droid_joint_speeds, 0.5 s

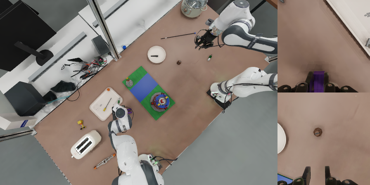R joints 9 -22 -5 -130 7 110 69, 439 -460 348, -1 15 -99, -91 -41 -5, 25. L joints -27 19 4 -134 3 155 -81, 482 341 29, 3 5 -100, 83 -55 -1, 17. Camera 409 205 1181, 10 -9 -99, -68 -74 0

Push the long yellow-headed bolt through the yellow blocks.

[0.00, 0.00, 0.00, 0.00, 0.00, 0.00, 0.00, 0.71, 0.00, 0.05, 0.00, 0.01, 0.00, 0.05, 0.00, 0.99]
